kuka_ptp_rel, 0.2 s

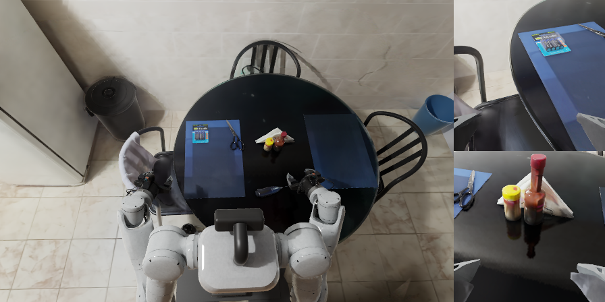R joints -118 -79 124 -135 -3 49 47, 359 -307 158, 79 19 -58, 25 -97 2, 79. L joints 118 -77 -124 -133 0 48 -47, 359 308 156, 79 -22 -58, -27 -96 -1, 79. Camera -102 48 1272, 46 -3 -89, -2 -100 2

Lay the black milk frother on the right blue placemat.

R: PTP_REL {A1 -0.13, A2 1.80, A3 0.20, A4 0.86, A5 0.33, A6 -0.95, A7 1.72}
R: GRIP(62.0)
L: PTP_REL {A1 -0.02, A2 0.61, A3 0.53, A4 0.31, A5 -0.05, A6 -0.55, A7 -0.58}
L: GRIP(49.9)
